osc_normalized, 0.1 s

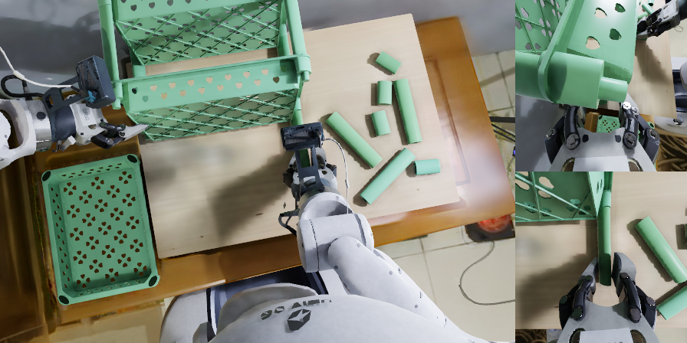R 346 -92 264, 67 -4 -74, -5 -100 1, 23. L 460 179 378, 12 -84 -53, -99 -15 0, 54. Camera 201 27 1153, 15 -3 -99, -20 -98 0

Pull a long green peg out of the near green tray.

[-0.022, -0.033, 0.035, 0.000, -0.005, -0.003, 1.00, 0.007, 0.004, 0.000, 0.002, -0.003, 0.002, 0.80]
